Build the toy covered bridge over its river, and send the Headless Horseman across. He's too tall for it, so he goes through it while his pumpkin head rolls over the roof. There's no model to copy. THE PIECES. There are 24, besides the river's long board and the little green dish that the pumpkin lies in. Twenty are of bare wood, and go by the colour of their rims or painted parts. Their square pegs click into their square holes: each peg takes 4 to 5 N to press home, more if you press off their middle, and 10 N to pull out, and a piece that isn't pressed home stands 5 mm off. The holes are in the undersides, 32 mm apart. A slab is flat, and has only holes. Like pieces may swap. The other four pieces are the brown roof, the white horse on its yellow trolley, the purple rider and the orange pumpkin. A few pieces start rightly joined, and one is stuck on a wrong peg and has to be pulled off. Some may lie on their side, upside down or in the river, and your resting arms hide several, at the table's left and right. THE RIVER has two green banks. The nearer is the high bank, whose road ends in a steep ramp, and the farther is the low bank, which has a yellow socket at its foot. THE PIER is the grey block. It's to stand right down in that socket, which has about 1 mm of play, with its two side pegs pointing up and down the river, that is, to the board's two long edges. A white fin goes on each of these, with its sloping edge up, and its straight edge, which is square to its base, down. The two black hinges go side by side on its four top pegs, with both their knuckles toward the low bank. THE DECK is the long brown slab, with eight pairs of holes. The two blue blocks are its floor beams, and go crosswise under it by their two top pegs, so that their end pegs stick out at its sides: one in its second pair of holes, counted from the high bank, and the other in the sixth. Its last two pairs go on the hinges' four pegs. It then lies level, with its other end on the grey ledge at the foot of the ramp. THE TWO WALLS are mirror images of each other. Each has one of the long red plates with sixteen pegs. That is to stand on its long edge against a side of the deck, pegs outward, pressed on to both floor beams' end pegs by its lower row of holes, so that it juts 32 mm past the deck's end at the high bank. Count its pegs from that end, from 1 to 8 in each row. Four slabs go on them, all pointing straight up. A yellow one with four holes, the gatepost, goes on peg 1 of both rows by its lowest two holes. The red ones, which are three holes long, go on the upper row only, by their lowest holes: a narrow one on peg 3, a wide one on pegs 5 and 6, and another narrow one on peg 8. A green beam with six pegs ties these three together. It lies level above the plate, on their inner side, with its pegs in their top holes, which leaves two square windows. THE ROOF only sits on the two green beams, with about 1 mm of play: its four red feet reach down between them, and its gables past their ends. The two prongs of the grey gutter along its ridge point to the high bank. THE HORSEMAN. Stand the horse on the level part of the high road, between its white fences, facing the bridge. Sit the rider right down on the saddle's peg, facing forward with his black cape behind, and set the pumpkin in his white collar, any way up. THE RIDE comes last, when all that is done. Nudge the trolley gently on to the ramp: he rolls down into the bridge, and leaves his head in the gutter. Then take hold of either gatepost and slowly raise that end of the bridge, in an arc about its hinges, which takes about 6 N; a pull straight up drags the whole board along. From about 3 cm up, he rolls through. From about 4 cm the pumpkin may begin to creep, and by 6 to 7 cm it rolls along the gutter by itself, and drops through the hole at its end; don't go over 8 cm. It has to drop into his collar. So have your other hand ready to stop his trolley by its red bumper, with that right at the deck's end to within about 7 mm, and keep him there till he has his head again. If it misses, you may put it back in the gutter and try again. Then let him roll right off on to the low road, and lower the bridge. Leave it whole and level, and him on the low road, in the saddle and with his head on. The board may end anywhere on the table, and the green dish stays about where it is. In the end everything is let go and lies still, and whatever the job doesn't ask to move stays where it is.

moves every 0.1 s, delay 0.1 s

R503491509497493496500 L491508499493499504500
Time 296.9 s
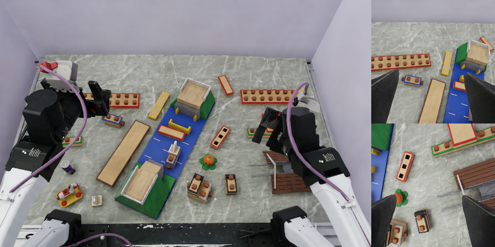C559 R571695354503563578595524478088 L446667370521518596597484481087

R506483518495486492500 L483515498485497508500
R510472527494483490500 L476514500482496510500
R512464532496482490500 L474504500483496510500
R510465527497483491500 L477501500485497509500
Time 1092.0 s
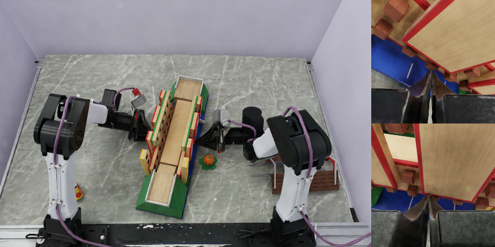C559 R516729364401511501501499600000 L488738371598516488501436423000

R477481510516496504500 L528468475501514489500
R478481510515496504500 L525467477501513489500
R478481510515496504500 L523467478501512488500
R478481510515496504500 L522467478501512488500
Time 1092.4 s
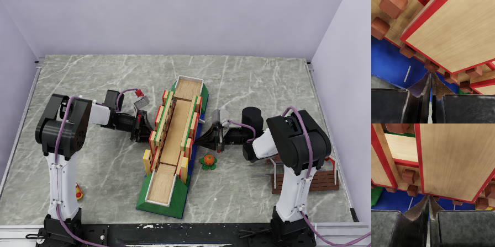C559 R516729364401511501501498600000 L489738371598516487500436424000

R478481510515496504500 L522467478501512488500
R478481510515496504500 L522467478501512488500
R486488510510497503500 L513471488503508491500
R492493509507499502500 L506475496505505493500
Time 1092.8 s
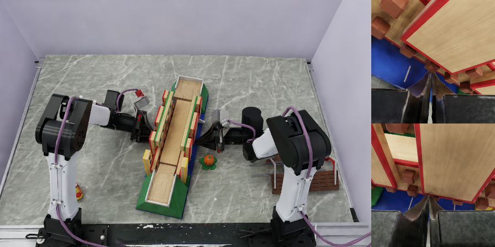C559 R516729364401511501501498600000 L489738371598516487500435424000

R493494509506499502500 L504475498505504494500
R497498508503500501500 L500478504506501496500
R500502508501501500500 L496480509506499497500
R503504507499501500500 L493482513507498498500
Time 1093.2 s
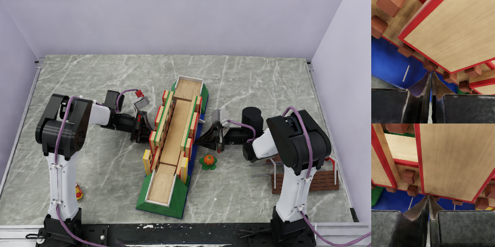C559 R516729364401511501501498600000 L489738370598516486500435424000

R505506507497502500500 L491484516508496499500
R504507505497501499500 L492484515508497499500
R507507505 L491484515508497499500
R509506503 L491484513508498499500
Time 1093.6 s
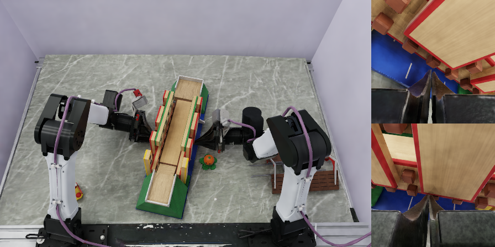C559 R516730364401512502502500600000 L487738371598516488502435424000

R510505502 L490484512508499499500
R511504501 L489484513508499499500
R511503498 L488486511508500499500
R509502497 L490489507506500499500
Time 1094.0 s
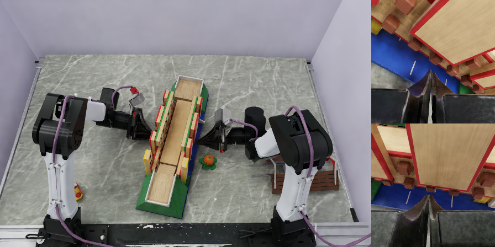C559 R519731365401513504504501600000 L484736374598516490502437422000

R506500497 L493491505505500499500
R503500496 L496495502503500499500
R502500496 L497495503
R502500497 L498495504503500499500
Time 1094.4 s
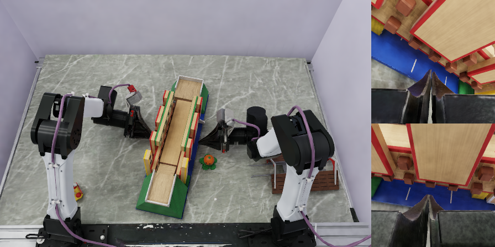C559 R520731365401513504504501600000 L483735374598517490502438422000

R502500497 L498495505503500499500
R502500497 L498495505503500499500
L498496504
L499498502
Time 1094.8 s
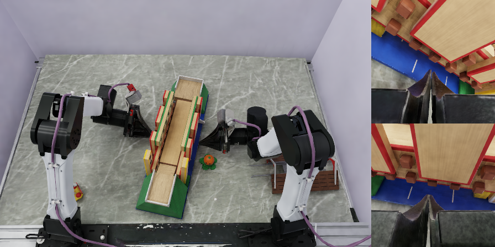C559 R521731365401512502502501600000 L483734375598517490502440420000

hold
hold
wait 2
R509503498497503498500 L495499501
R518506495494506496500 L489500502
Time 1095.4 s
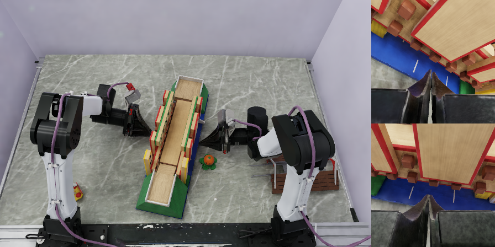C559 R521731364401512502502501600000 L483734375598516490502441420000

R526506492489512493500 L489501502
R529505491486517491500 L492502498
R529506489484520488500 L497502492
R530507489483522487500 L500501493
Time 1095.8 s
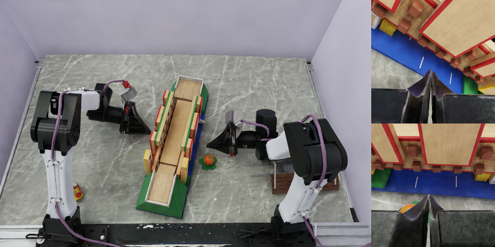C559 R529729361402518512514509599000 L479734377598516491502442419000

R532509489481524486500 L500501495
R534511488480525485500 L500501496
R535512487478526485500 L500501497
R535513486477526485500 L500501497
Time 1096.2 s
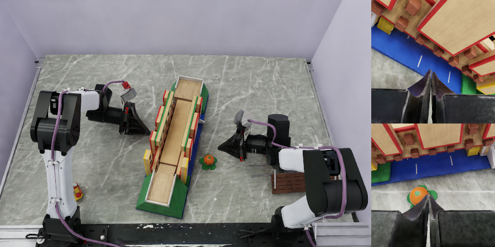C559 R538726359410531530536515592000 L479734377598516491502441419000

R536514485476527485530 L500501498
R536515483476527485530 L500501498
R537514483476527485525
R538512484477528485500
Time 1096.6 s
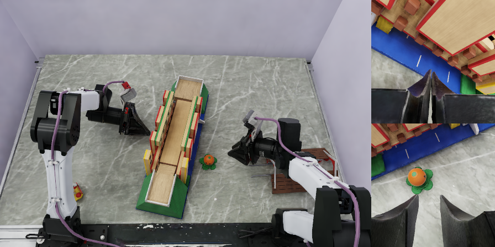C559 R547725355423546544558521579029 L479734376598516491502441419000

R539509486478528485500
R540503489481528485500
R540498491483527484500
R541497491484527484500
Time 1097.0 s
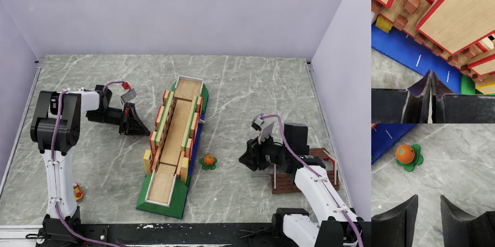C559 R557726351441562552577523559029 L479734376598516490502441420000

R541497490484527484500
R542497490484528484500
R543496490485528483500
R541494491487526484500
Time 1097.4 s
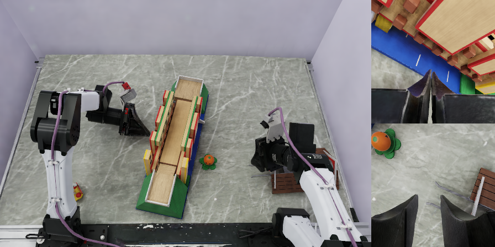C559 R567724348462576553591518538029 L479734376598516490502441420000

R533495494490521487500
R530494496493519488500
R526493499494516489500
R525491501496515490500
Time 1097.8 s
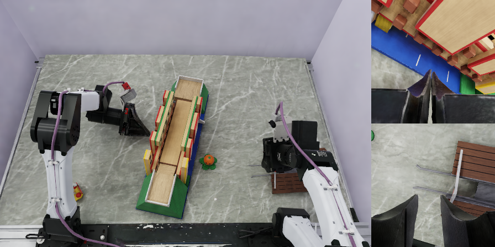C559 R574724345479583551597511522029 L479734376598516490502441420000

R522489504498513491500
R519492505498511492500
R515496506498510493500
R513500507499509494500
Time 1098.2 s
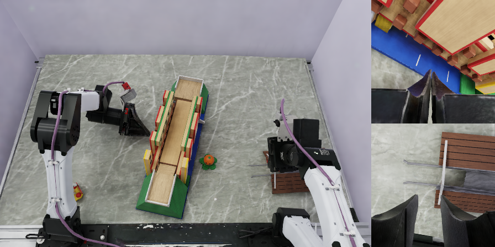C559 R578722344487586550599506515029 L479734376598516490502441420000

R512503508499508495500
R511504509499507495500
R509503509499505496500
R508502509500505496500
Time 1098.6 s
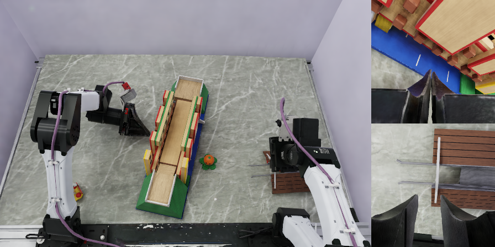C559 R579724344491587548599504511029 L479734376598516490502441420000

R507500510502504497500
R507499510502504497500
R506499510502504497500
R506499509502504497500
